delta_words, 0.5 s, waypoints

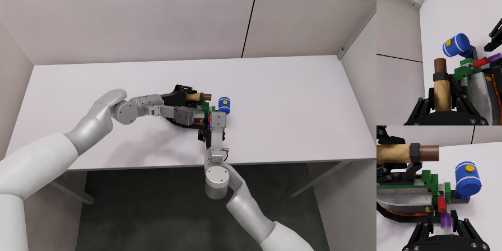R 67 782 416, 0 42 91, 100 1 0, 28. L 8 705 483, 75 45 48, -5 76 -64, 25. Camera 867, -1 88 47, 100 1 0

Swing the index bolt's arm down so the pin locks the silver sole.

R down 1 away 16 tipaway 0 open 1 L tipaway 0 close 25
